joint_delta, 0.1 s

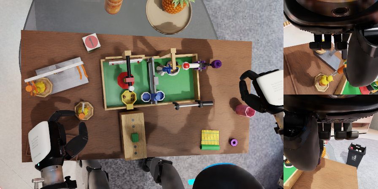R joints -25 -69 -35 12 -37 -38 14, 335 -261 306, 39 12 -91, -88 -24 -41, 0, tips -29 -90 197, -27 -105 208, -11 -72 124, 12 -75 124, 33 -86 130. L joints 13 37 23 -40 -13 22 5, 212 241 310, 48 -53 -70, 74 67 0, 27, tips 3 81 199, 4 125 207, 10 76 122, 32 81 120, 54 87 122. Camera 314 189 1016, -4 -18 -98, 3 -98 18

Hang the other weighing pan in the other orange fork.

Rt500500500m500500500r500500500 L502498497504501499501500t500501500i500499500m500500500
